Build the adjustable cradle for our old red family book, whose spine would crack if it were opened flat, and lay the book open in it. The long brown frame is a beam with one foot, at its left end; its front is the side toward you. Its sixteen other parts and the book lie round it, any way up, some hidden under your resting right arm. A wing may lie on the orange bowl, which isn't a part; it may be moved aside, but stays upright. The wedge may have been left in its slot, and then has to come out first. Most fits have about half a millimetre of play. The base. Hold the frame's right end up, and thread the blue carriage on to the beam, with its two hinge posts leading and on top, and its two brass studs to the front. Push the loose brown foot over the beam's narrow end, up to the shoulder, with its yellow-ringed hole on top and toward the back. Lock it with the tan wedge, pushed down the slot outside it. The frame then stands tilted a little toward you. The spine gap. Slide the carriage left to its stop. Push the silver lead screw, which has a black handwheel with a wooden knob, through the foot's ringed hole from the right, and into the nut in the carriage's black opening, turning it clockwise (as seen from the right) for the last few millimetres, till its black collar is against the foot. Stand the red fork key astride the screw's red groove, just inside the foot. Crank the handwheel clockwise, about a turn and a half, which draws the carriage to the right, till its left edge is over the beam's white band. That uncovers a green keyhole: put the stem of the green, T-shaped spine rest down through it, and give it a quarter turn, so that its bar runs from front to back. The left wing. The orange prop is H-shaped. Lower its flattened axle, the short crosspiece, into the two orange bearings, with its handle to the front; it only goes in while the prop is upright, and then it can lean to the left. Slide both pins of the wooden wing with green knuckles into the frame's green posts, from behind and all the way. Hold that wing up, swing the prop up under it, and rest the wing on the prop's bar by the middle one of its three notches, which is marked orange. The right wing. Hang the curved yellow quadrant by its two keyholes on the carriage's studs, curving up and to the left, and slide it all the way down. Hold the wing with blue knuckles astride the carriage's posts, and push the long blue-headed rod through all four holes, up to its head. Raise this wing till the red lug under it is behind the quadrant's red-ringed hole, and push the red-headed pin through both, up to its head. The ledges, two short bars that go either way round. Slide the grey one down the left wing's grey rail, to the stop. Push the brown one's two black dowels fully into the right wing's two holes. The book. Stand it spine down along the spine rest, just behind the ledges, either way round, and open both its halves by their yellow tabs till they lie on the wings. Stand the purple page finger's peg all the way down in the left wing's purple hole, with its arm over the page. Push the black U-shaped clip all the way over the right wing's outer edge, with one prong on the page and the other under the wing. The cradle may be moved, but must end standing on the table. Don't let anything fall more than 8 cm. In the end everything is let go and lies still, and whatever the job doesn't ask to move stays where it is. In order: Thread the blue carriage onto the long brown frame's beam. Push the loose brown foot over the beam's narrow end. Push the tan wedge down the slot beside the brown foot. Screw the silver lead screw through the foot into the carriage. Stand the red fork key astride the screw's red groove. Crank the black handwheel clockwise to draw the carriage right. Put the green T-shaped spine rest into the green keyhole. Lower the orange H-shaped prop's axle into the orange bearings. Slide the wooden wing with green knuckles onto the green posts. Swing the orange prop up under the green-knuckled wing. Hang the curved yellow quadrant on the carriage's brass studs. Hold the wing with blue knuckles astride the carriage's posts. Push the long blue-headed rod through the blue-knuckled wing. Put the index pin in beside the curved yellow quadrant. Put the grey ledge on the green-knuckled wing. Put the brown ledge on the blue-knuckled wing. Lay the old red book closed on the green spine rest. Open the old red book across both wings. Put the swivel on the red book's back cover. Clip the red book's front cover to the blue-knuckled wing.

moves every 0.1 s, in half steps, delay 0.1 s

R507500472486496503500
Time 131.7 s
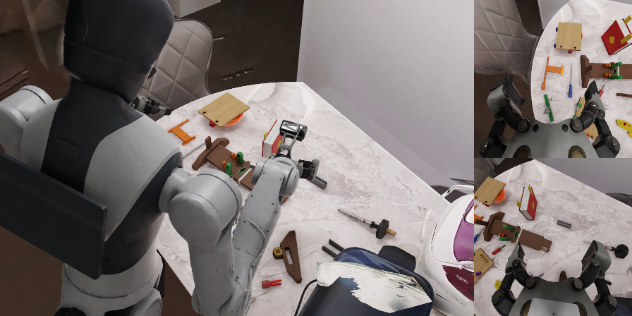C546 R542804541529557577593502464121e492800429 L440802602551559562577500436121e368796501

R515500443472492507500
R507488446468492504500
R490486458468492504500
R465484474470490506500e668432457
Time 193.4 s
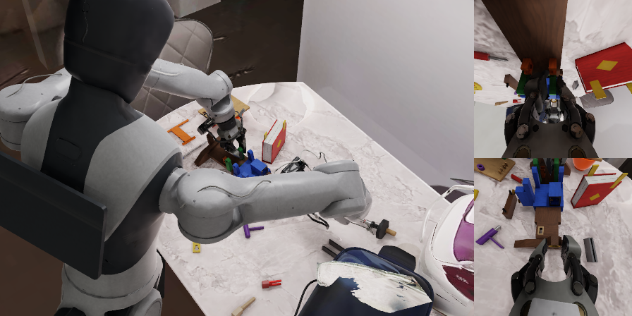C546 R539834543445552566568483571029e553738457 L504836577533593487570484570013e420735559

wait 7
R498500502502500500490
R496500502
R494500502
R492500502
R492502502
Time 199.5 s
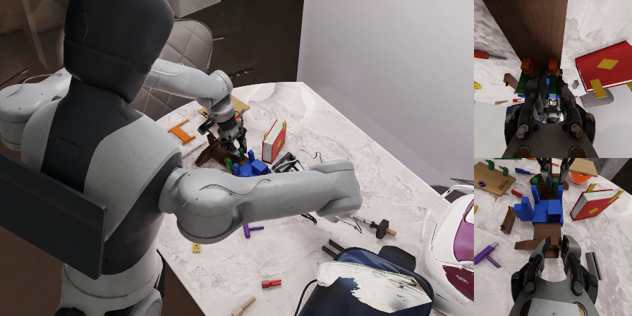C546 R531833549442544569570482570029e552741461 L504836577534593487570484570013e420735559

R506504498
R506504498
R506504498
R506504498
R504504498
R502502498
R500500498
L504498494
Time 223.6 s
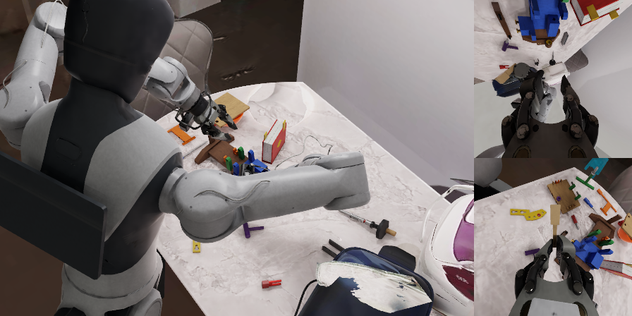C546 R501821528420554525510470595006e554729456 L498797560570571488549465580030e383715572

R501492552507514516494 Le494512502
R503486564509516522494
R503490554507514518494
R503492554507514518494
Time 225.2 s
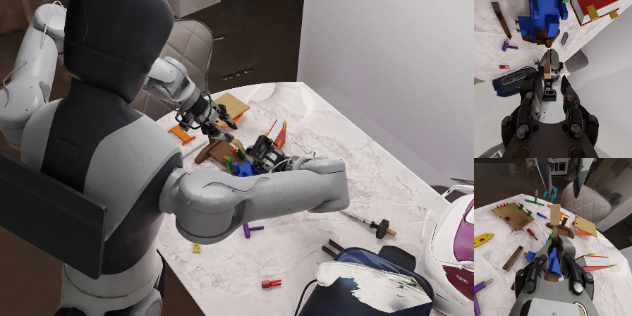C546 R506814560419519555547466581006e548747468 L498797560570571488549465580030e382716572

R499496514502502506494 Le496510502
R496498508 Le496510502
R496500504
R494498502
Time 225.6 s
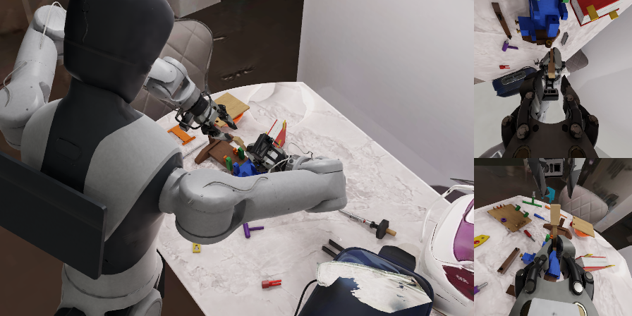C546 R506814562419517556549465580006e547748469 L498797560570571488549465580030e382717572

R496498500
R494498500
R494498500
R494498500
R496498500
R496498502
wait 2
L508510496
L514516493498498498500
L510514493
L510512495
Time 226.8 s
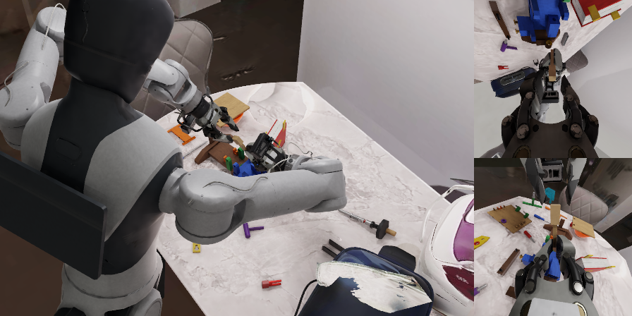C546 R505814562419516556549466580006e547748469 L499799560570570488548465580030e383719573

L512510497
L512510495
L512508497
L512508497
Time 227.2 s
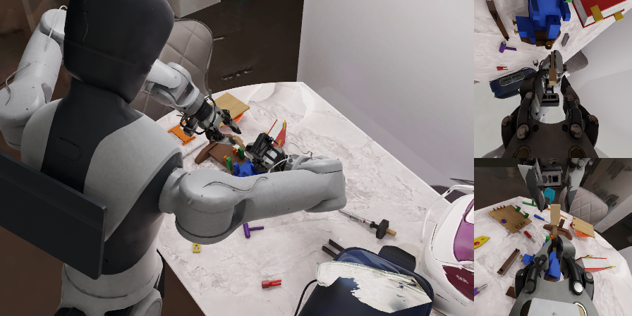C546 R505814562419516556549466580006e547748469 L501802559570570488548465581030e386720573

L512508495
L508506496
L504502498
hold
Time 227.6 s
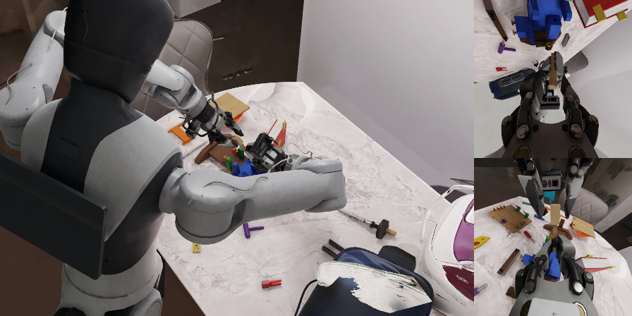C546 R505814562419516556549466580006e547748469 L502803559570570488548465581030e387721572

hold
hold
L502500498500500500471
L502500498500500500471
L500500500500500500484
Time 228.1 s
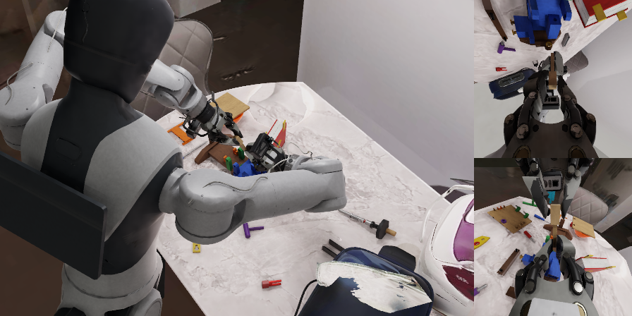C546 R505814562419516556549466580006e547748469 L503803559570570488548465581016e387721572

L500500500500500500487
L500500500500500500487
L500500500500500500487
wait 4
R500500500500500500519
R498500500500500500519
R498500500500500500514
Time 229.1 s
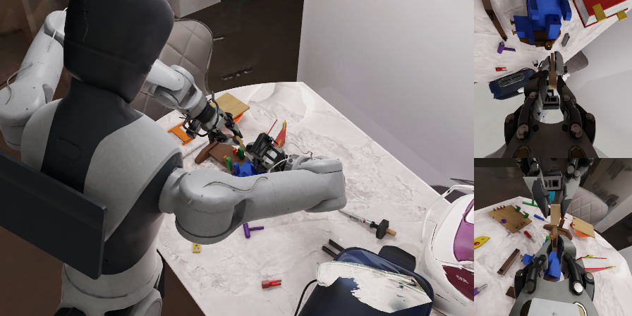C546 R505814562419516556549466580016e547748469 L503803559570570488548465581014e387721572

hold
hold
hold
R515498487
R531494476
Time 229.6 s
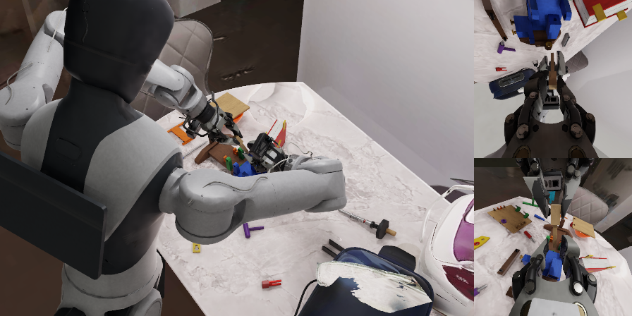C546 R505814562419516556549466580024e547748469 L503803559570570488548465581014e388721572

R554496465496504494500 L519498483503502510490
R564498461493508490500 L540496468505506522490
R564498463493510488500 L552488461507508522490
R564502463491510486500 L552502467509506520490e573514480
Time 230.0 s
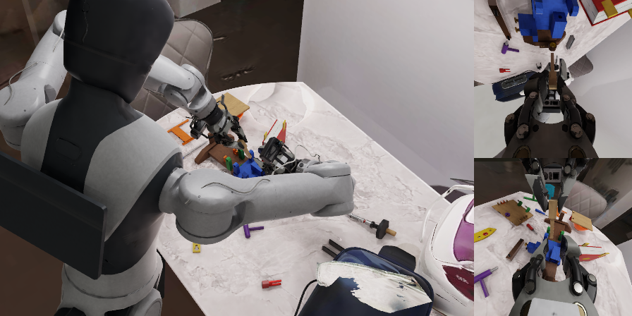C546 R515813555422521558550466580024e551744463 L507804555562577488553469579014e396720571

R566502462491512482500 L550520463507508522490e575532476
R566502464491512482500e517478437 L548526459503508520490
R564498465491512484500e515482437 L548530461505506520490
R566496466491514484500 L546538466507506522490
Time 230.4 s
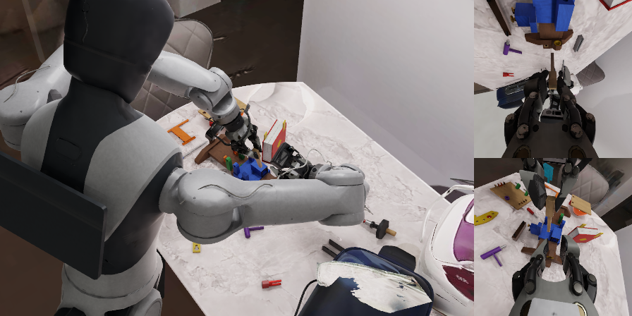C546 R527815548429535562552466579024e554739452 L516807548549587489562474574014e412724565

R564498465491514482500 L546540464505506522490e577556448
R566500464491512482500 L539548472505504520490e563570447
R564500463491512482500 L536552468501502514490
R560500467491512484500 L529548472501502514490
